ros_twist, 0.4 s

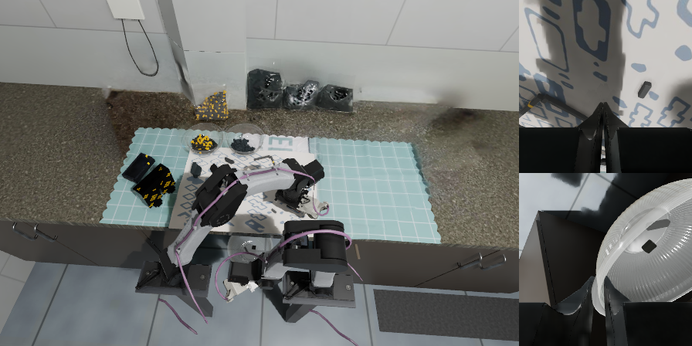R 73 -41 -62, 30 19 -93, 76 54 36, 9. L 287 -101 44, 13 -5 -99, -89 44 -13, 0. Camera -197 -33 952, 55 2 -84, 6 -100 2

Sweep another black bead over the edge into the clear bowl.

right_twist: {linear: {x: 0.000, y: 0.000, z: 0.000}, angular: {x: 0.00, y: 0.00, z: 0.00}}
right_gripper: {position: 0.000}
left_twist: {linear: {x: -0.014, y: 0.007, z: -0.030}, angular: {x: -0.01, y: 0.00, z: 0.00}}
left_gripper: {position: 0.000}
